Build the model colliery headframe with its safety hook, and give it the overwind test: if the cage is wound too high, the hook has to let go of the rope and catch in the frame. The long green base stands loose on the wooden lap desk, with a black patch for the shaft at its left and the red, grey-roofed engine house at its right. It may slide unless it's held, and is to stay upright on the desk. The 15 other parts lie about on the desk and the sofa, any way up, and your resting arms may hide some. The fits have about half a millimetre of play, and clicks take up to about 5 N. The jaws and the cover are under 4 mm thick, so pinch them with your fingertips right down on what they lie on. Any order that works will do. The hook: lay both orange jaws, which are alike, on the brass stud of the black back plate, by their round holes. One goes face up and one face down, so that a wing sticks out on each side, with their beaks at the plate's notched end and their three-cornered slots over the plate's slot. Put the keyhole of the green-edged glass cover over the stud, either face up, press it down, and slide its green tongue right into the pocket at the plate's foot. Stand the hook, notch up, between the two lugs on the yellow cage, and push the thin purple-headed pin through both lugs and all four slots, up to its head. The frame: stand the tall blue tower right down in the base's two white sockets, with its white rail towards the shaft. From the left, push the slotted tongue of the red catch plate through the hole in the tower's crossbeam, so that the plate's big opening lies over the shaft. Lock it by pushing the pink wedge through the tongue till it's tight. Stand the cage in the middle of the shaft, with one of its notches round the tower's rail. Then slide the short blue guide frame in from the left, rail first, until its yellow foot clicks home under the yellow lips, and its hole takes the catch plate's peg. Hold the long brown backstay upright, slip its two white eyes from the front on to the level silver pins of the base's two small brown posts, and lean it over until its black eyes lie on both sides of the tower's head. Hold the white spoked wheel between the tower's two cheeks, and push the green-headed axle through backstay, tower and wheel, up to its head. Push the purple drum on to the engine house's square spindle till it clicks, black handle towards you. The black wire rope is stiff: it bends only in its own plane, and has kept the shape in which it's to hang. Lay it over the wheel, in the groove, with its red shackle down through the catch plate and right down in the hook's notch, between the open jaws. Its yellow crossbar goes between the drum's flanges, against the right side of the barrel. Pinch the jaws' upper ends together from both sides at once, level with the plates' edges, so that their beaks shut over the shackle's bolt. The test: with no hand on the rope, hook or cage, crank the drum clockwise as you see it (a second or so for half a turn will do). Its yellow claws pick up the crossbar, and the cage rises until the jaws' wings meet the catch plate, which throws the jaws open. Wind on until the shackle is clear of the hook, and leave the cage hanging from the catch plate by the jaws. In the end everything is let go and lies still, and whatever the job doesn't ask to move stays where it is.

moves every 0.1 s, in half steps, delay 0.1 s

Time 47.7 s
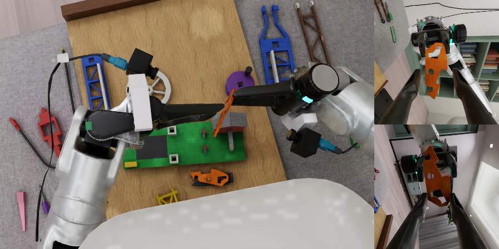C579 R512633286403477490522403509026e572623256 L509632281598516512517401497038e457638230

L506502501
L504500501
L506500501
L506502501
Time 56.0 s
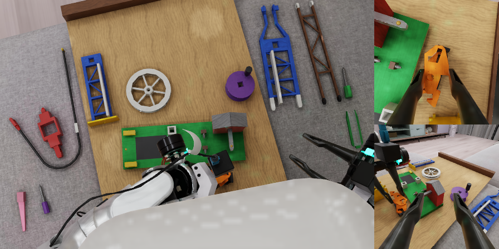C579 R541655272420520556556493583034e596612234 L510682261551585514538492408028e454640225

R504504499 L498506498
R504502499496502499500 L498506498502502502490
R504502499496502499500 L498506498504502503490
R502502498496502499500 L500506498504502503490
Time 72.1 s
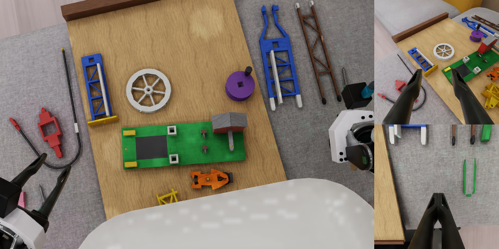C579 R563676280492596527598504517000e594612240 L451644265540544580590500456034e420603196

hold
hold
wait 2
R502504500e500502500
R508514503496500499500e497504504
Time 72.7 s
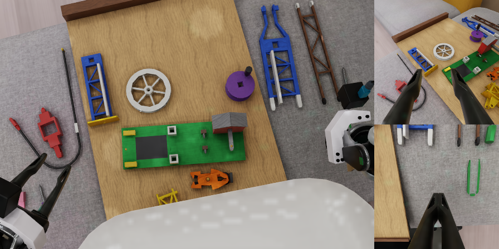C579 R562676280491596527598504517000e593612241 L451644265540544580590500456034e420603196

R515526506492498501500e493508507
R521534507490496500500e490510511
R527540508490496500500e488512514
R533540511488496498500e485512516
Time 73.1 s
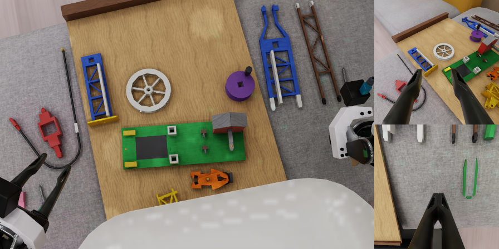C579 R566681281491597521598505518000e592613242 L451644265540544580590500456034e420603196

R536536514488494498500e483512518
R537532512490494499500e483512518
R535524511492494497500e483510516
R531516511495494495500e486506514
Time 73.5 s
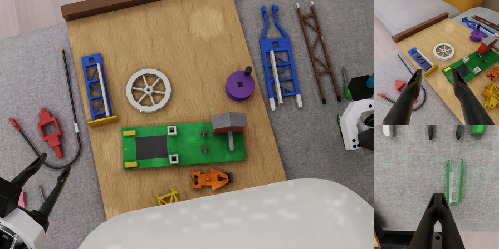C579 R573688283491599513597506522000e589616246 L451644265540544580590500456034e420603196

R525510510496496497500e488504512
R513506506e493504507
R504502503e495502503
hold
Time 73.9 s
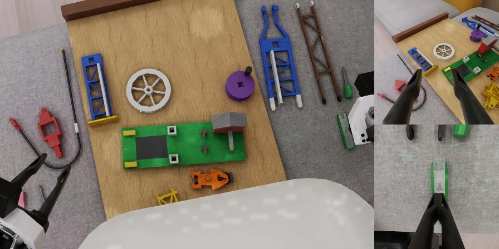C579 R578690285493599511597505524000e587616248 L451644265540544580590500456034e420603196

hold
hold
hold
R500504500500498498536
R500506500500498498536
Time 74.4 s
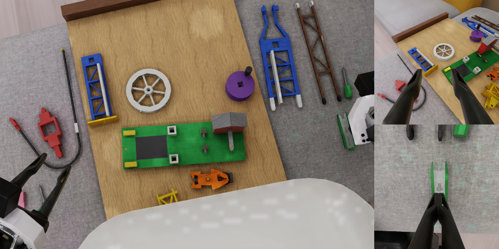C579 R578690285493599511597505524005e587616248 L451644265540544580590500456034e420603196

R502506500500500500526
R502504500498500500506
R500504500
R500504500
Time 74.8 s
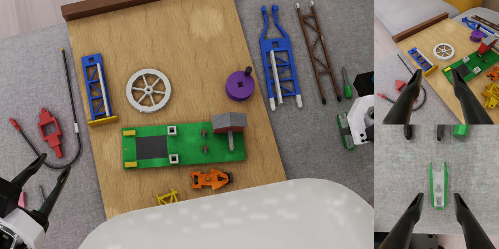C579 R578691285493599510597504524035e586617248 L451644265540544580590500456034e420603196

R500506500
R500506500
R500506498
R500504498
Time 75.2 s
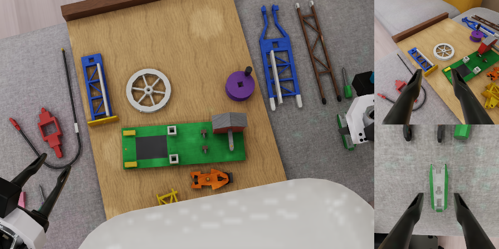C579 R578692286493599510597504524035e586618248 L451644265540544580590500456034e420603196

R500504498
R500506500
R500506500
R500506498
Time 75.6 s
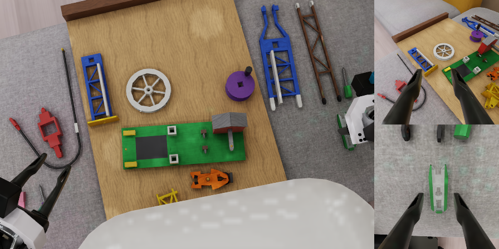C579 R578693286493599510597504524035e585619249 L451644265540544580590500456034e420603196

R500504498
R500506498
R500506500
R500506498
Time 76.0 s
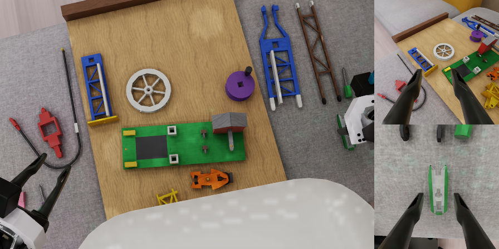C579 R578694286493599510597504524035e585619249 L451644265540544580590500456034e420603196

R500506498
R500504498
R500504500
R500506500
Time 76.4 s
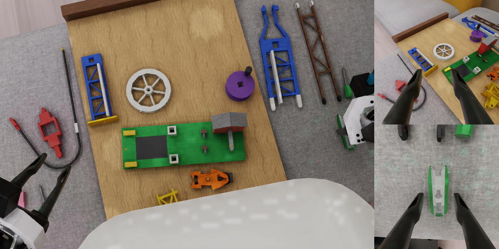C579 R578694286493599510597504525035e584620249 L451644265540544580590500456034e420603196

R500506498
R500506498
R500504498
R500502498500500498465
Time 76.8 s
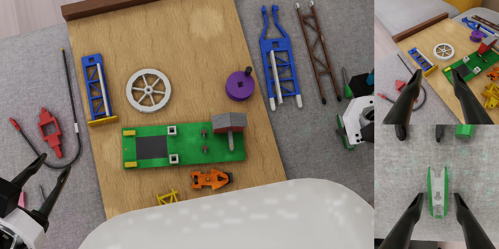C579 R578695286493599510597504525035e583621249 L451644265540544580590500456034e420603196

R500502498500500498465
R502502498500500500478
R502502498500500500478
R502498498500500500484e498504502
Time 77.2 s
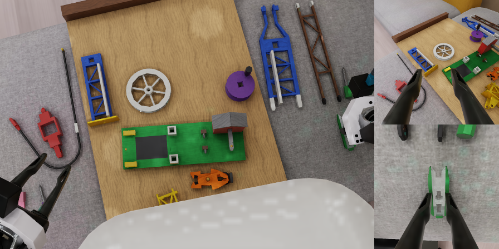C579 R578695286493599511597504524008e584620249 L451644265540544580590500456034e420603196

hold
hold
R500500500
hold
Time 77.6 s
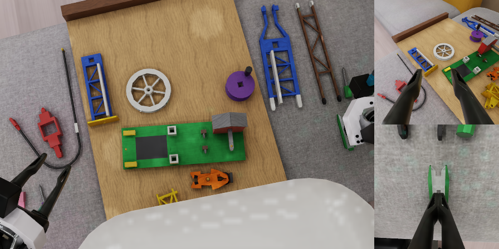C579 R577695285493599511597504524000e584620249 L451644265540544580590500456034e420603196

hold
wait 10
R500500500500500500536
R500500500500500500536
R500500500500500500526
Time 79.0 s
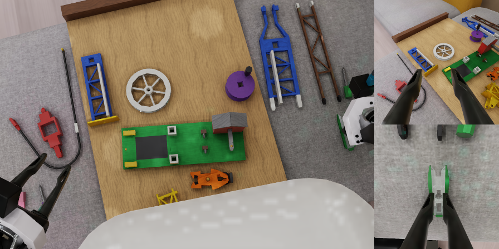C579 R577695285493599511597504524019e584620249 L451644265540544580590500456034e420603196

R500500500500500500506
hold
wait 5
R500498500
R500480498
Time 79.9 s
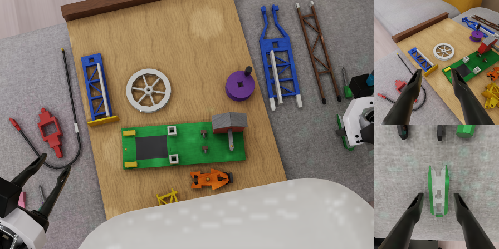C579 R577695285493599511597504524035e584620249 L451644265540544580590500456034e420603196

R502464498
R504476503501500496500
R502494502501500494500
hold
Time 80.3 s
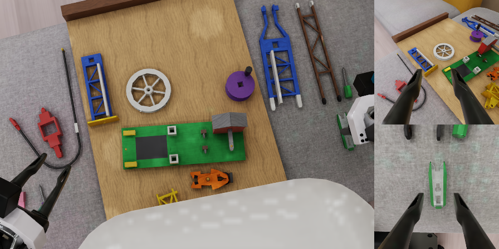C579 R578690285495599511597502524035e587617248 L451644265540544580590500456034e420603196

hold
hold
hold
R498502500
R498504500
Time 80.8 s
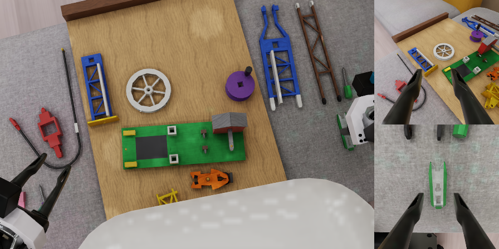C579 R578691285496599511597502524035e587617248 L451644265540544580590500456034e420603196

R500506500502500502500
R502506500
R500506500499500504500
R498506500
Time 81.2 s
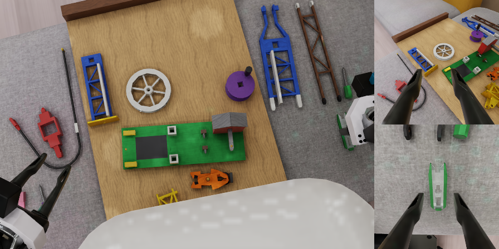C579 R578691285495599511597503525035e586617248 L451644265540544580590500456034e420603196

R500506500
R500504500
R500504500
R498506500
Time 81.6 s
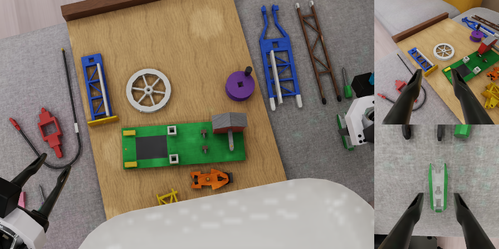C579 R578692285494599511597503525035e586618248 L451644265540544580590500456034e420603196

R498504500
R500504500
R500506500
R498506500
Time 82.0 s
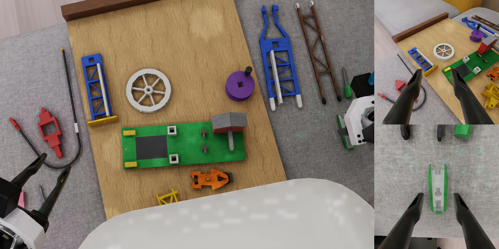C579 R578693285494599511597503525035e585619248 L451644265540544580590500456034e420603196

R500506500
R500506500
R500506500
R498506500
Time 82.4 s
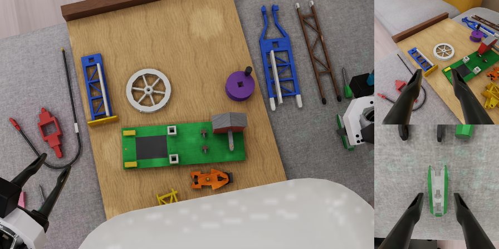C579 R578694286494599511597503525035e584620249 L451644265540544580590500456034e420603196

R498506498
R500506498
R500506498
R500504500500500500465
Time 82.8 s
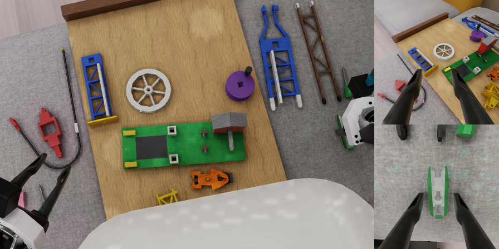C579 R577695286494599511597503525035e584621249 L451644265540544580590500456034e420603196

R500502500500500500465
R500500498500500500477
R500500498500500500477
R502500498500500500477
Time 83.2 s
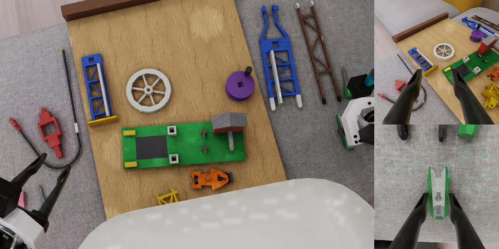C579 R577696286493599511597504525023e584621249 L451644265540544580590500456034e420603196

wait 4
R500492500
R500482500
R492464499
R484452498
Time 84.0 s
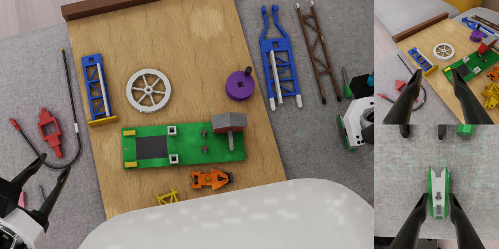C579 R577693285493599511597504525023e585619248 L451644265540544580590500456034e420603196

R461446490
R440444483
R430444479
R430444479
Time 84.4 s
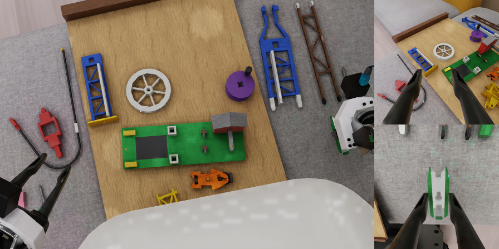C579 R568682282494599511597503525023e590612247 L451644265540544580590500456034e420603196

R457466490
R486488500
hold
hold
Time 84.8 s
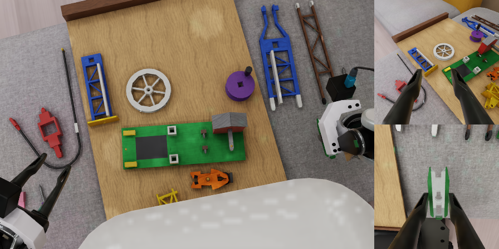C579 R561677280494599511597503525023e590610247 L451644265540544580590500456034e420603196

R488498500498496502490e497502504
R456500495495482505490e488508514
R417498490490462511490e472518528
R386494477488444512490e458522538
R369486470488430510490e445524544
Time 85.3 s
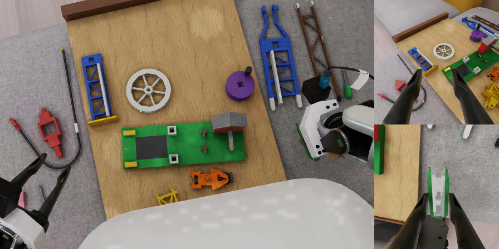C579 R549677278488599504590510543023e586612251 L451644265540544580590500456034e420603196

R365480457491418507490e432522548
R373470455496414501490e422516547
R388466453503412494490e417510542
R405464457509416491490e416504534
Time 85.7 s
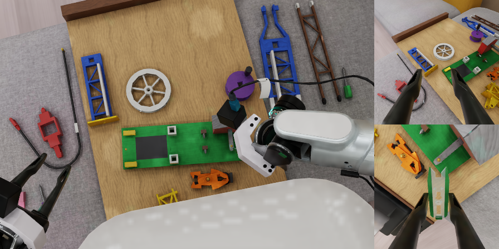C579 R524672269488599490551515585023e572616259 L451644265540544580590500456034e420603196

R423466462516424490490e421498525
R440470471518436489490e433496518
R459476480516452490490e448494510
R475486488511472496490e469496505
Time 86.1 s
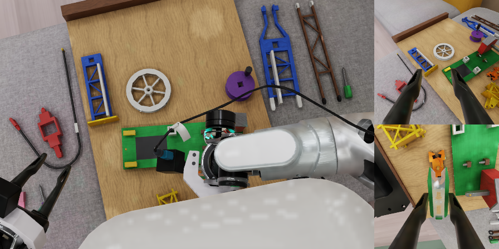C579 R509666262500600497503503600023e558616264 L451644265540544580590500456034e420603196

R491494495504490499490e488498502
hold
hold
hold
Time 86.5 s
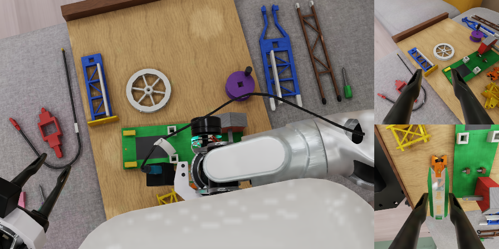C579 R507664261502600500495500600023e554616265 L451644265540544580590500456034e420603196

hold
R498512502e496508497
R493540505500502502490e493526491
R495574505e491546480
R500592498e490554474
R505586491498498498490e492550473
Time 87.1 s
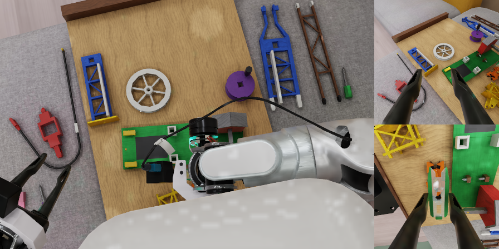C579 R506674262500600501496499600023e553621263 L451644265540544580590500456034e420603196

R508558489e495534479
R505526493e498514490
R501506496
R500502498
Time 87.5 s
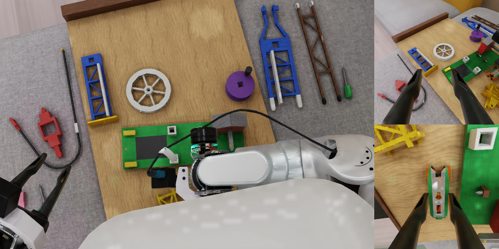C579 R507684261501600500495500600023e552627259 L451644265540544580590500456034e420603196

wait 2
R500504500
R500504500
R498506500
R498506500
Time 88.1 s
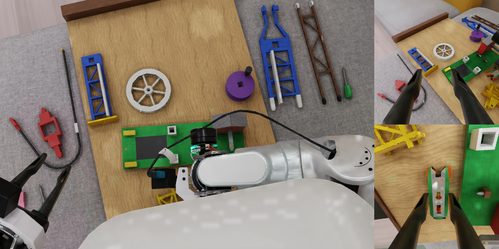C579 R507685261501600500496500600023e552627259 L451644265540544580590500456034e420603196

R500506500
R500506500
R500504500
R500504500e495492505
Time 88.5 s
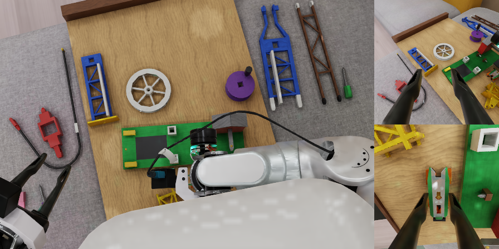C579 R507686261501600500496500600023e552628259 L451644265540544580590500456034e420603196

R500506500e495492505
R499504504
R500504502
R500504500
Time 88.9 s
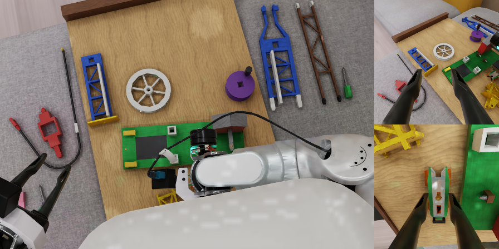C579 R507687261501600500495500600023e551627259 L451644265540544580590500456034e420603196

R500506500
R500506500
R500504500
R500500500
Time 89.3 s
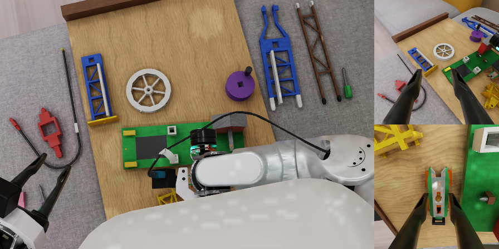C579 R507687261501600500495500600023e551627259 L451644265540544580590500456034e420603196

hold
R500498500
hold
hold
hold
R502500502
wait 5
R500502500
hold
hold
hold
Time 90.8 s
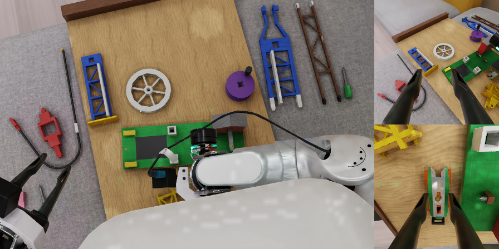C579 R507687261501600500495500600023e551627259 L451644265540544580590500456034e420603196

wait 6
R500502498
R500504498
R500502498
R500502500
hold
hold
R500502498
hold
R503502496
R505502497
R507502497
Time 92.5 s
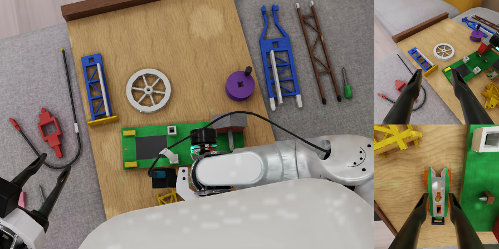C579 R507687261501600501495499600023e551627259 L451644265540544580590500456034e420603196

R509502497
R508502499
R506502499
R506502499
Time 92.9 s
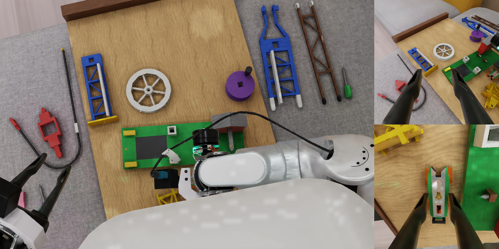C579 R508687261501600500495500600023e552627259 L451644265540544580590500456034e420603196

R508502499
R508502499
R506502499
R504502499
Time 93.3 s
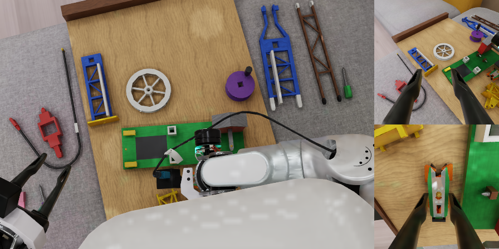C579 R509687261501600500495500600023e553627259 L451644265540544580590500456034e420603196

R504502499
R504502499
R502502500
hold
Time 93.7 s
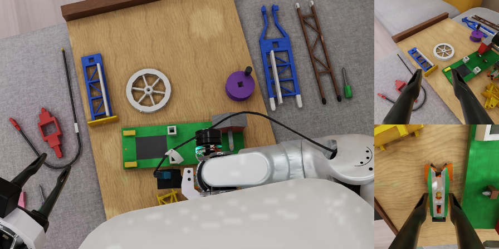C579 R509687261501600500495500600023e553627259 L451644265540544580590500456034e420603196

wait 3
R502502500500500500514 L507508505499502504487
R502502500500500500507 L512516512497504508487
R502502500500500498505 L514518516499504508492
L514514514499504506500
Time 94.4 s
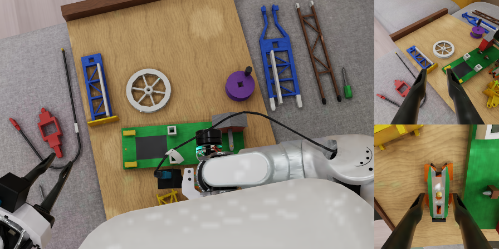C579 R509688261501600500495500600031e553627259 L452646267540547579589503454022e420607196

L514516512497506506500
L516516515497506508500
L516518517499504508500
L516518517499504508500
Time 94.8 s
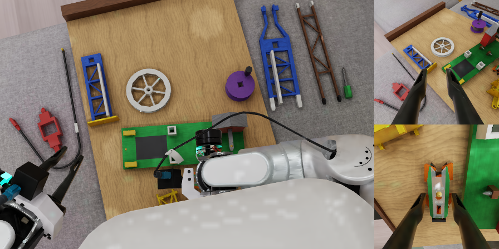C579 R509688261501600500495500600030e553627259 L455650269540551577587507451022e422614198

L516518515497506508500
L518518515497506508500
L516518515499506508500
L513512510499504506500
